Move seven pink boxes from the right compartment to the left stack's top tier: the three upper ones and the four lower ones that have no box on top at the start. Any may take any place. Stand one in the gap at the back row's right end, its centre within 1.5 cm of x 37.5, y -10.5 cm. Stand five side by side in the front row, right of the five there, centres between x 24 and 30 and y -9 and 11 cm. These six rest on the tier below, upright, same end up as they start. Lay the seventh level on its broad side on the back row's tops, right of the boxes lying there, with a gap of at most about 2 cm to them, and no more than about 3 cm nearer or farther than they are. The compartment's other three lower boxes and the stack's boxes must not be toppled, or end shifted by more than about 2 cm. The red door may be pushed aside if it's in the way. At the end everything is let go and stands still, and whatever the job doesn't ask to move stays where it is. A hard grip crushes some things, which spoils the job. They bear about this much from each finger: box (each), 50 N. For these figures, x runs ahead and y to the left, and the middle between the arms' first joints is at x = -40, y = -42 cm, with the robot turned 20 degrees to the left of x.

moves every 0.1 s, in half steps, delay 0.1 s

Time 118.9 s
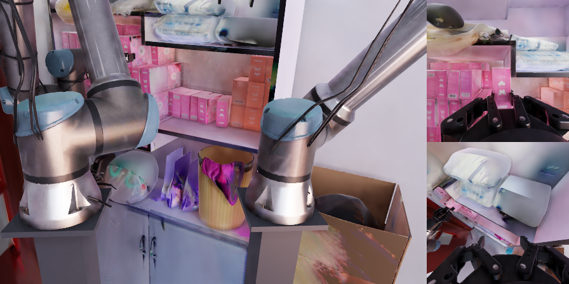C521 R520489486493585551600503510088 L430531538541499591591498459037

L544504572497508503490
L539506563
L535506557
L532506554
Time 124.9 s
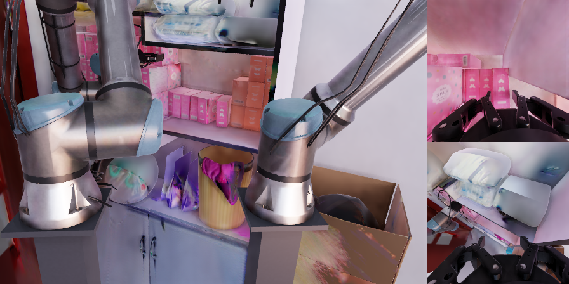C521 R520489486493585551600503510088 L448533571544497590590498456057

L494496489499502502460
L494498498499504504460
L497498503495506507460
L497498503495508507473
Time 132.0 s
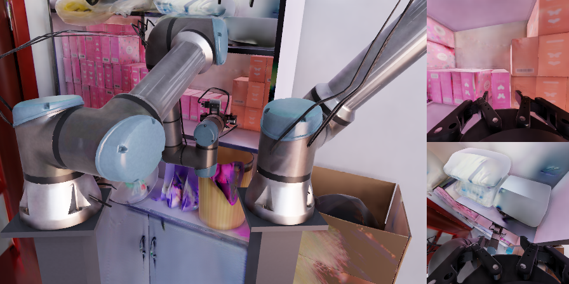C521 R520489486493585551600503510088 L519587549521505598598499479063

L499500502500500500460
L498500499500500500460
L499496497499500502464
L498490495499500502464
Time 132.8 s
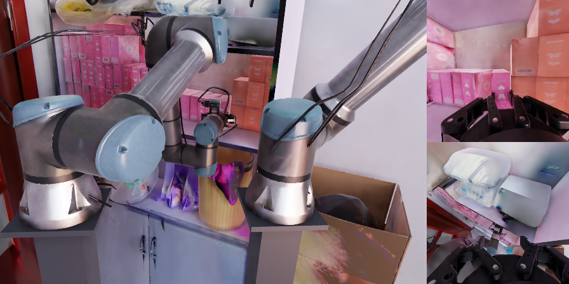C521 R520489486493585551600503510088 L519586549521506598598500479035

L499490497
L499492497
L501492498
L500492500
L500494500
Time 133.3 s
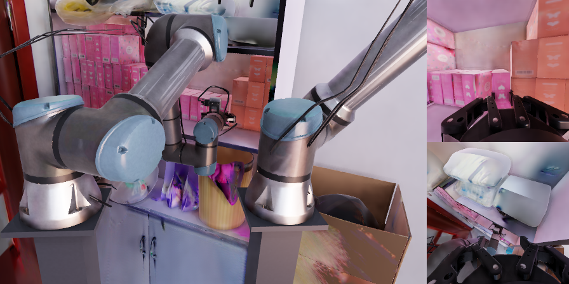C521 R520489486493585551600503510088 L519585549521506598598500479035

L500496500
hold
hold
hold
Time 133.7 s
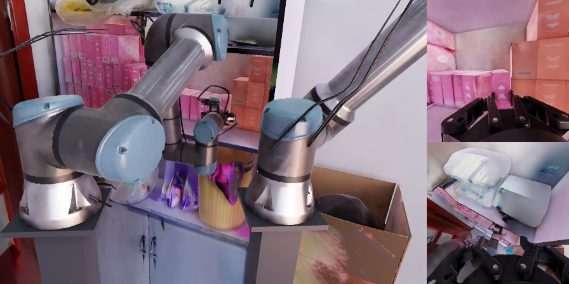C521 R520489486493585551600503510088 L519585548521506598598500479035

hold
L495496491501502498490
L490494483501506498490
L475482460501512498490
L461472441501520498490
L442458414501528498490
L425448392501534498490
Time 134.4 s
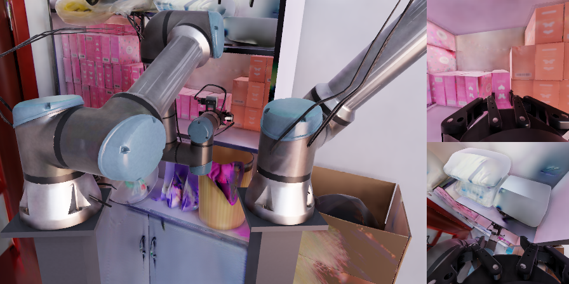C521 R520489486493585551600503510088 L515582543526505596596499474036

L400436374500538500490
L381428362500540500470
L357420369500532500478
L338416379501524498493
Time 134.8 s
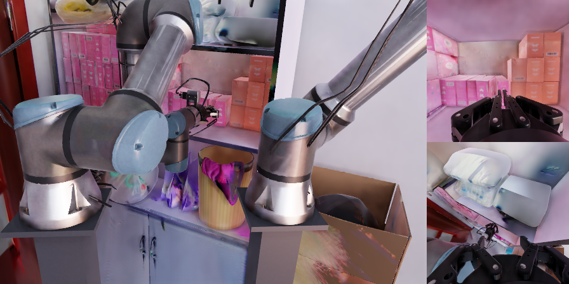C521 R520489486493585551600503510088 L503574529541505591591499459000

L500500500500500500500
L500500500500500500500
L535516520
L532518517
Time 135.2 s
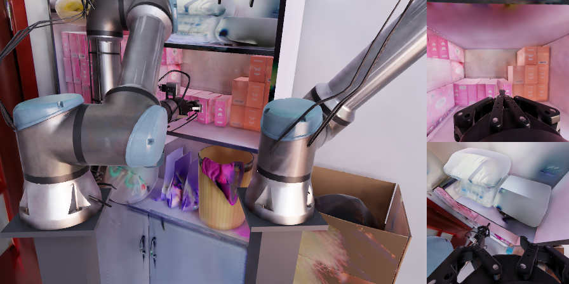C521 R520489486493585551600503510088 L494570524544504590590499456000

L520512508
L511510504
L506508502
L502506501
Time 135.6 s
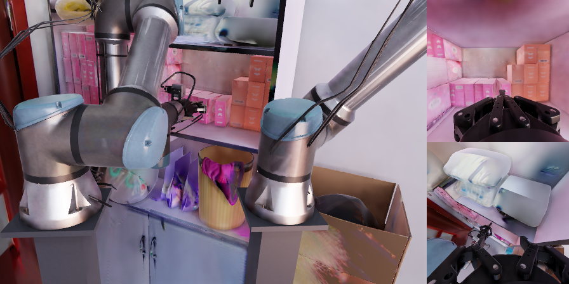C521 R520489486493585551600503510088 L498571525543504590590500457000

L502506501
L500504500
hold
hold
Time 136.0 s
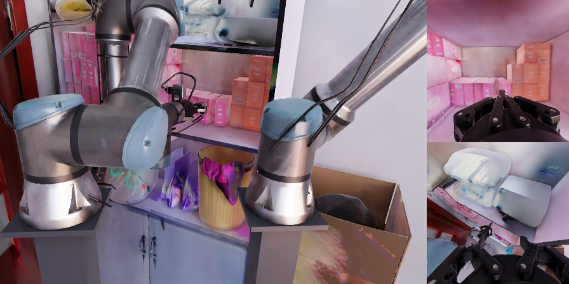C521 R520489486493585551600503510088 L498572525543505590590499457000

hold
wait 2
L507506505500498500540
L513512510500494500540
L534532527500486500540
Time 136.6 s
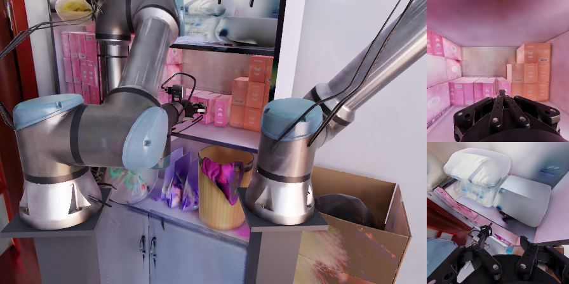C521 R520489486493585551600503510088 L498572526543505590590499457000

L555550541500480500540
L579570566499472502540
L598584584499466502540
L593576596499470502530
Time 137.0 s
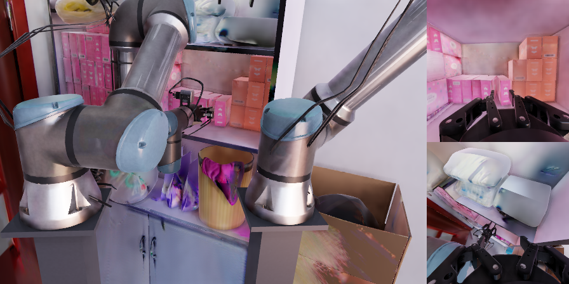C521 R520489486493585551600503510088 L505579532535505594594499465040

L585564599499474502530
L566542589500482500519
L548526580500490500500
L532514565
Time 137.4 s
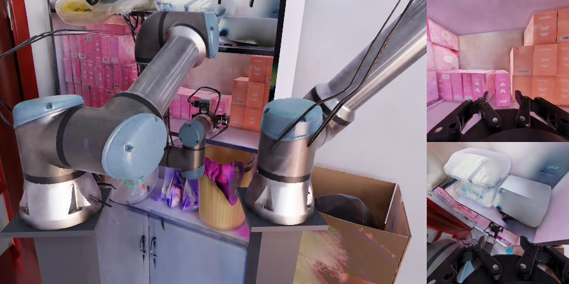C521 R520489486493585551600503510088 L513585542526505596597500474069

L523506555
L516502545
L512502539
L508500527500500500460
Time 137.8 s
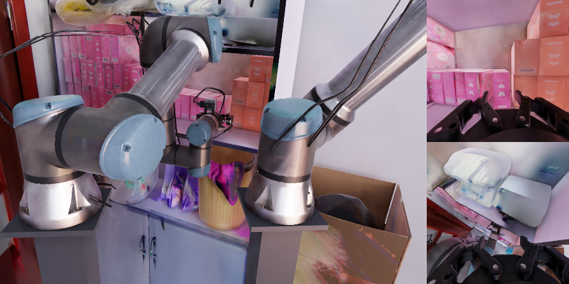C521 R520489486493585551600503510088 L517587550524505597597500476070

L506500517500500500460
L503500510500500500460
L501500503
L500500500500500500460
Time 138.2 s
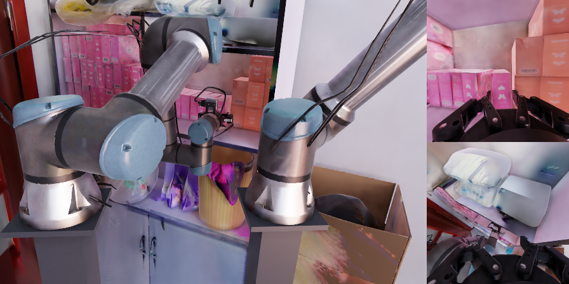C521 R520489486493585551600503510088 L517587552524505597597500476042

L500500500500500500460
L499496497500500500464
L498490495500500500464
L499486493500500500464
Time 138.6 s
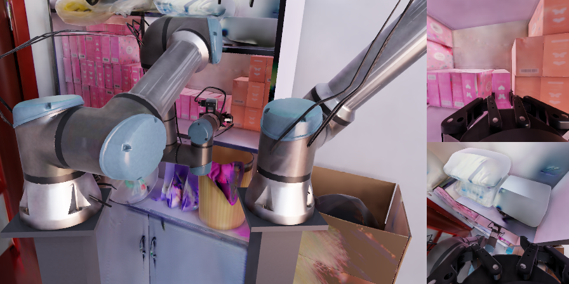C521 R520489486493585551600503510088 L517587552524505597597500476036

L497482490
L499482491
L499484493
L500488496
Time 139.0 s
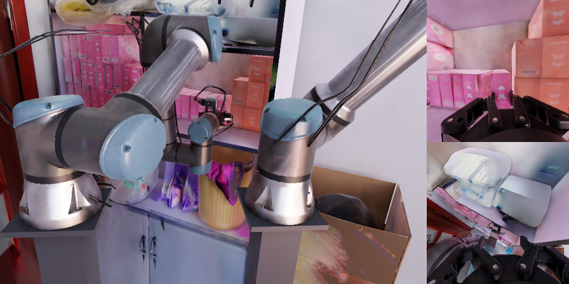C521 R520489486493585551600503510088 L517585551524506597597500476036

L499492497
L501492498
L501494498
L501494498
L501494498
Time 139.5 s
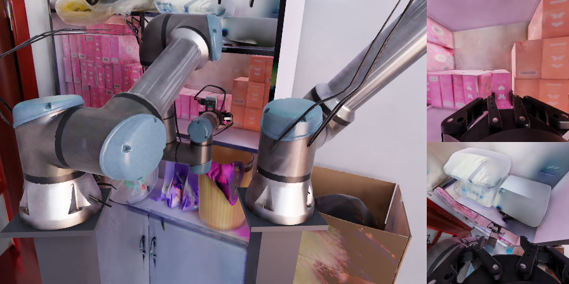C521 R520489486493585551600503510088 L517585550524506597597500476036

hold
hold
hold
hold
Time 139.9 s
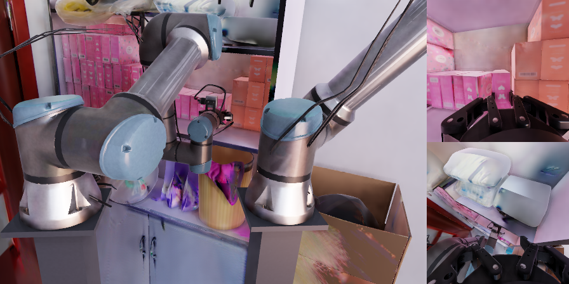C521 R520489486493585551600503510088 L517584550524505597597500476036

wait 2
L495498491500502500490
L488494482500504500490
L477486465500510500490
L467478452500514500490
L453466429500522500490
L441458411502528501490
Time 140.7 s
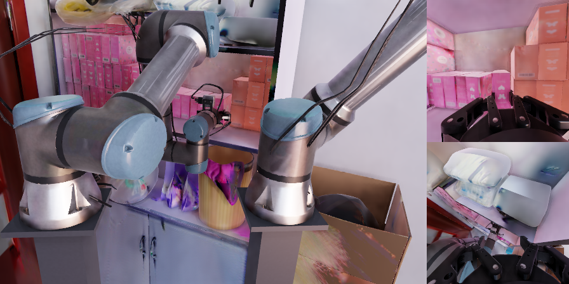C521 R520489486493585551600503510088 L515583547528505596596500472036

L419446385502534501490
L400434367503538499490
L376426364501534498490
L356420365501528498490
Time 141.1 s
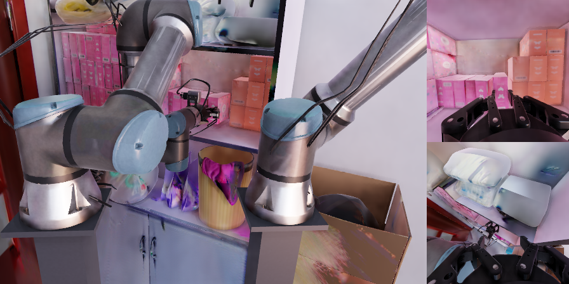C521 R520489486493585551600503510088 L504576533542505591591500458029

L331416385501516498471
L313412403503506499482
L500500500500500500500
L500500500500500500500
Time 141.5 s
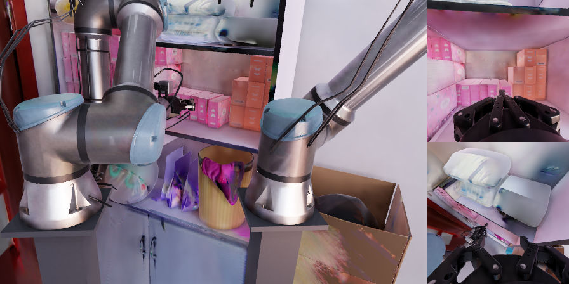C521 R520489486493585551600503510088 L487567521548504588588499452000

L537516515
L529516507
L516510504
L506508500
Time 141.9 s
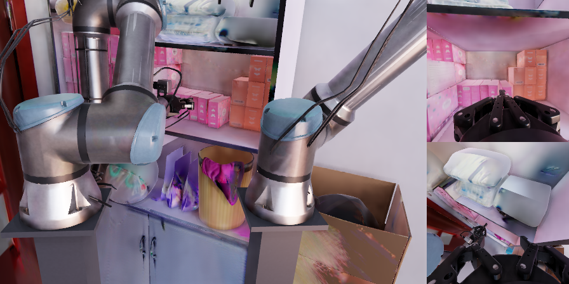C521 R520489486493585551600503510088 L488568522548504588588499452000

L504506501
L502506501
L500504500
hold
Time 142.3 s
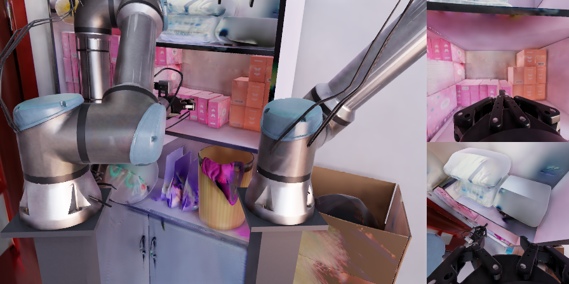C521 R520489486493585551600503510088 L489568522548504588588499452000

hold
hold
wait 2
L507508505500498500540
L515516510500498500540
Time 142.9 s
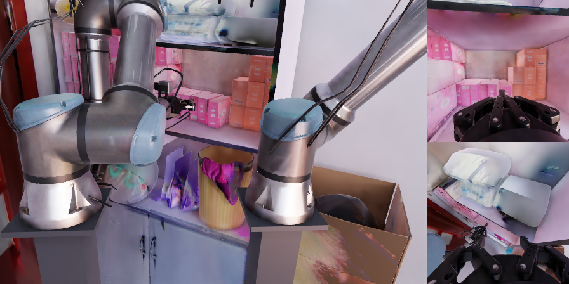C521 R520489486493585551600503510088 L489568522548504588588499452000

L537542526500496500540
L558564538499494502540
L581588561499490502540
L602604580499488502527
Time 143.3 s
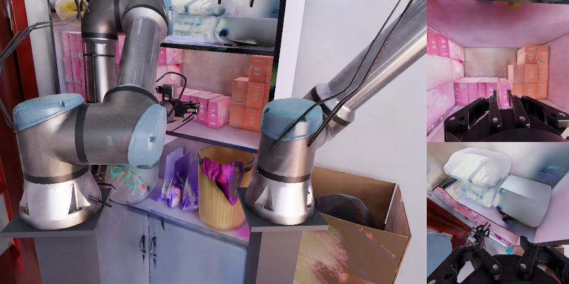C521 R520489486493585551600503510088 L493573524546504589589499454034

L600594590499490502515
L593578596499492502515
L573552586
L558530575
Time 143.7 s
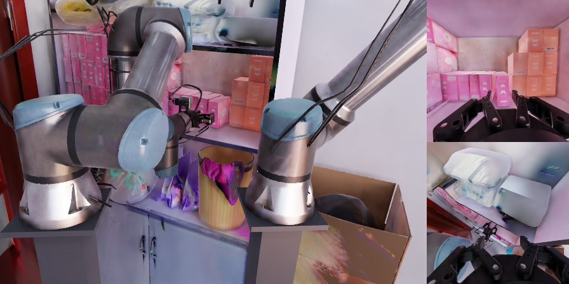C521 R520489486493585551600503510088 L504584535542505590591500458055

L542516562
L533506552
L525502545
L522502541
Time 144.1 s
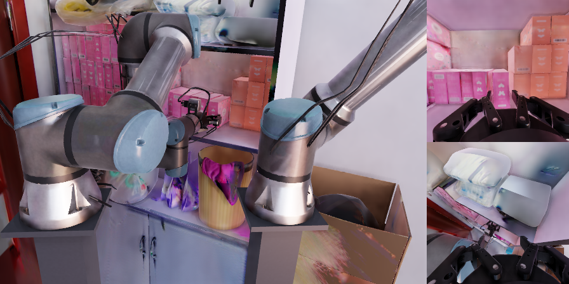C521 R520489486493585551600503510088 L510587543541505591591500458055

L519500538
L518500535
L514500525500500500460
L509500516500500500460
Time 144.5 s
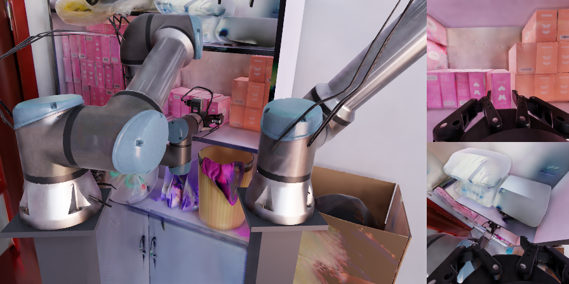C521 R520489486493585551600503510088 L512587548541505591591500458055

L505500509500500500460
L503498503
L501494498500500500460
L500490496500500500464
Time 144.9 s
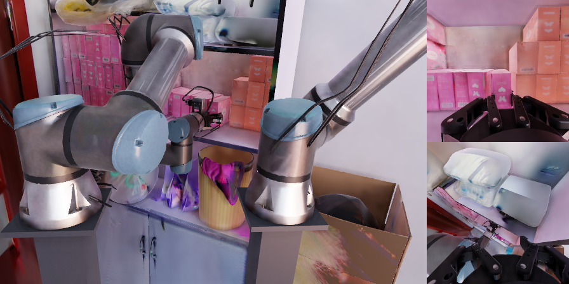C521 R520489486493585551600503510088 L512587549541506591591500459036

L499486493500500500464
L497480490500500500464
L499482493
L498484495
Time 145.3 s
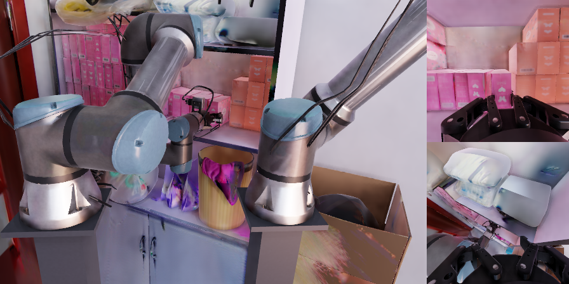C521 R520489486493585551600503510088 L512586548541506591591500459036

L499488497
L499492497
L500492500
L500494500
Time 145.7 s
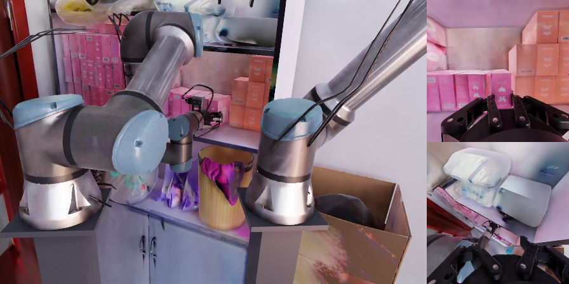C521 R520489486493585551600503510088 L512585548541506591591500459036

L500494500
L500496500
hold
hold
hold
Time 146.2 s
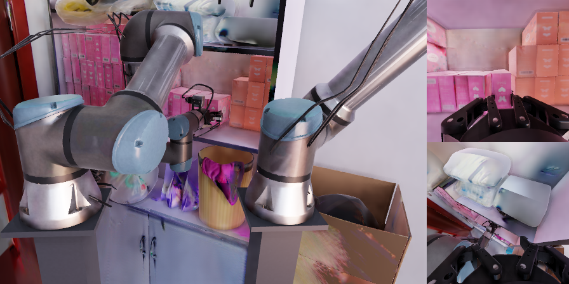C521 R520489486493585551600503510088 L512584548541506591591500459036

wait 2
L496500490
L489498478
L478494452
L469488432
L461484415
L455480404
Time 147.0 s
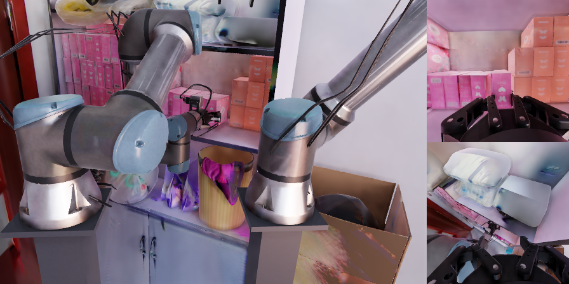C521 R520489486493585551600503510088 L509584542541506591591500459036

L438468391502504501490
L424458383502508501490
L394442388503506499490
L367428397503502499490
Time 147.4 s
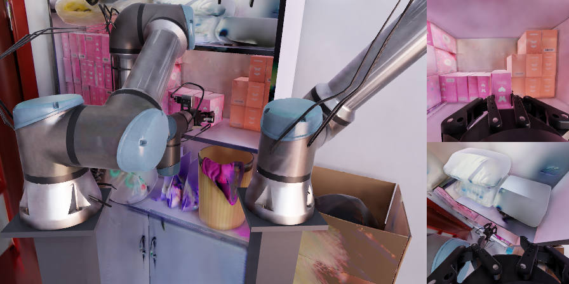C521 R520489486493585551600503510088 L501580529543505590590500457036

L335414416503496499490
L311406433503490499490
L296400450503484499490
L284396463502480501490
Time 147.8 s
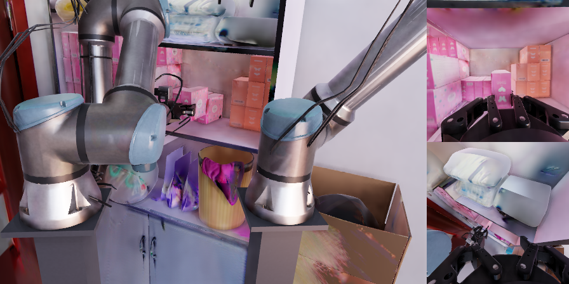C521 R520489486493585551600503510088 L484571520542504591591500458036

L280394474500478500490
L277394481500478500490
L276392490500478500490
L277390497500480500490
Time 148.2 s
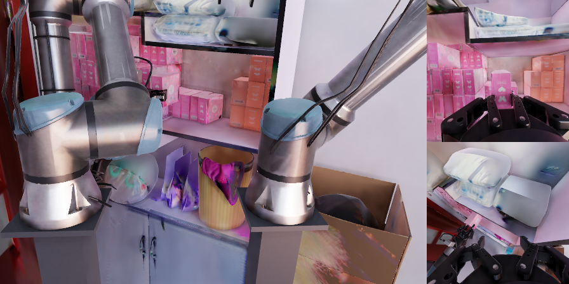C521 R520489486493585551600503510088 L454557517533503594594500467036

L281384509502482501490
L285376519503484499490
L302376530504490500490
L318374539507494499490
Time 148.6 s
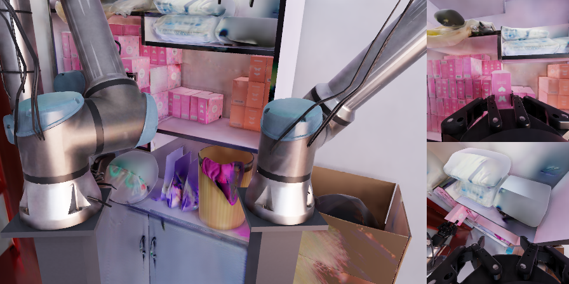C521 R520489486493585551600503510088 L431544518526503596596500474036

L353390549507500499490
L384406557505506498490
L419430556505508498490
L446450554503510499490
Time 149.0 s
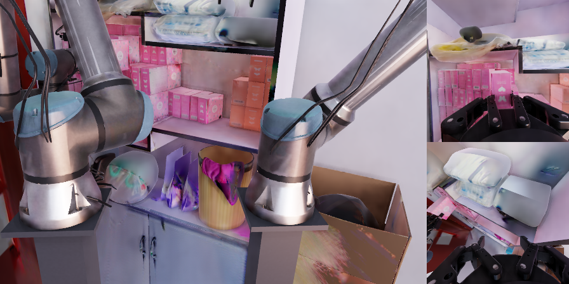C521 R520489486493585551600503510088 L411530525526500597597500474036

L467468539503508499490
L481482525
L491490516
L496498509
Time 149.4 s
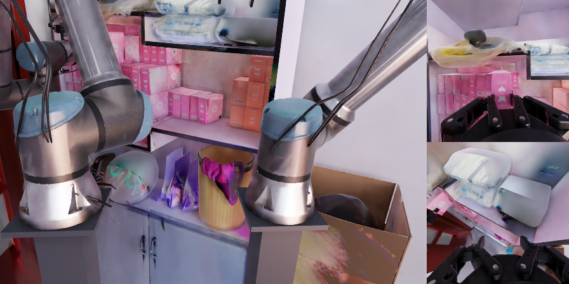C521 R520489486493585551600503510088 L407526529529499596596501471036

L498500506
hold
hold
hold
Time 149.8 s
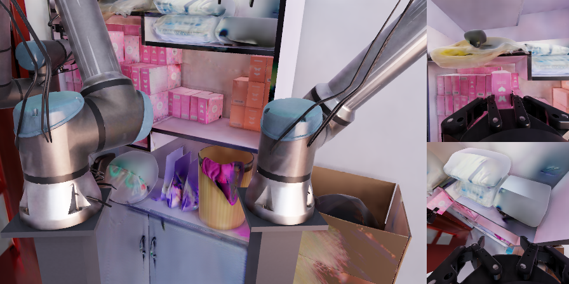C521 R520489486493585551600503510088 L407526529529499596596500471036

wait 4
L503502510497504501490
L503504520497506501490
L510508549497512501490
L516510573497518501490
L523512593497518501490
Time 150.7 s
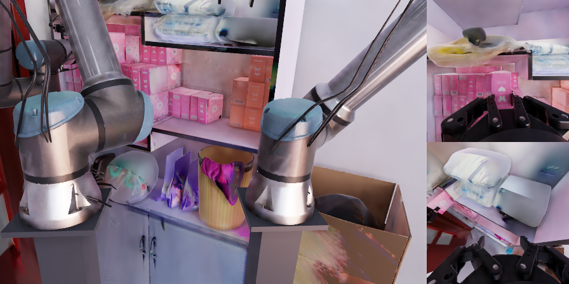C521 R520489486493585551600503510088 L408527533532500595595500468036

L528512606500518500490
L531512610500516500490
L532510608500514500490
L530510596500510500490
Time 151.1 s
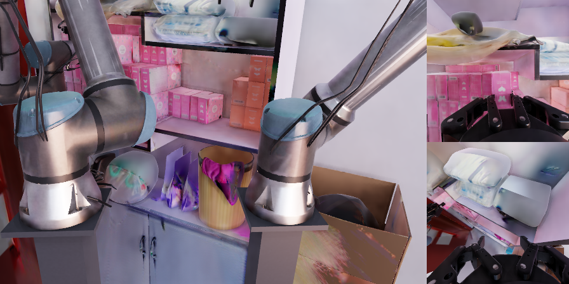C521 R520489486493585551600503510088 L411528546539500592592500461036

L526508586501508498490
L521508571
L518506561
L513506542502502501521
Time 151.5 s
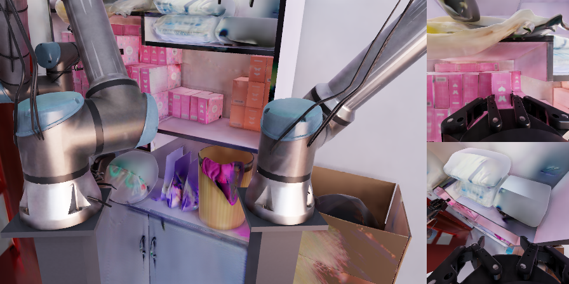C521 R520489486493585551600503510088 L414529555542500591591500458036

L508504527502500501521
L505502515502500501521
L501502507500500500521
L497500497500500500517
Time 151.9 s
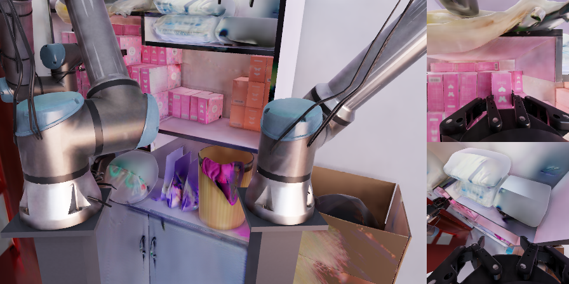C521 R520489486493585551600503510088 L415530558543499590590500457047

L493500486
L483500467
L476500452
L475496449
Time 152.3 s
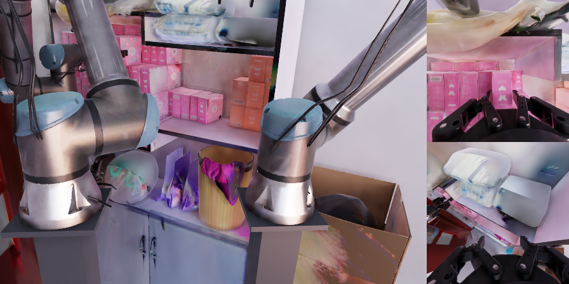C521 R520489486493585551600503510088 L414530557543500590590500457057

L476496452
L483496463500500500494
L489496474500500500494
L495498485500500500460
